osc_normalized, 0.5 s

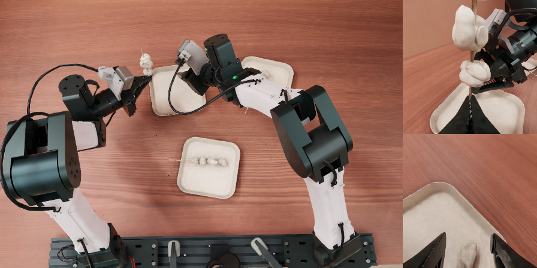R 479 78 50, 46 64 -62, 82 -57 2, 43. L 421 172 116, 57 -81 -14, -81 -58 1, 1. Camera 19 28 894, 31 1 -95, -2 -100 -2

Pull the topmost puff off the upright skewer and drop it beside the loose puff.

[-0.318, 0.177, 0.574, 0.443, -0.312, -0.010, 0.05, 0.000, 0.000, 0.000, 0.000, 0.000, 0.000, 1.00]
